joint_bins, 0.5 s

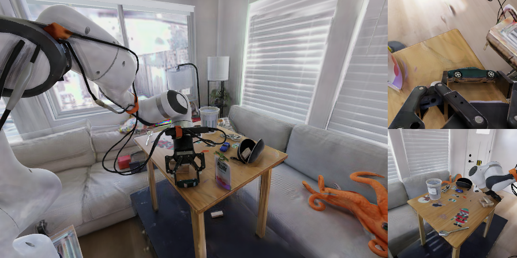R joints -54 10 60 -122 -39 89 -31, 419 -114 14, -43 -57 -70, -81 59 1, 73. Camera 124 -454 402, 64 66 -39, 71 -71 -2

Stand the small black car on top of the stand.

121 112 130 127 139 134 115 255
